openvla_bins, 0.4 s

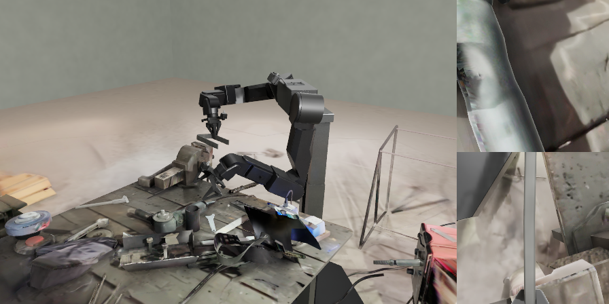R -67 -78 2003, 11 99 -2, -79 8 -61, 5. L -114 152 1634, -76 63 13, -41 -62 67, 99. Camera 827, 0 -94 -34

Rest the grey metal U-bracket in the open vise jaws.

101 117 177 144 79 93 0 128 128 128 128 128 128 253
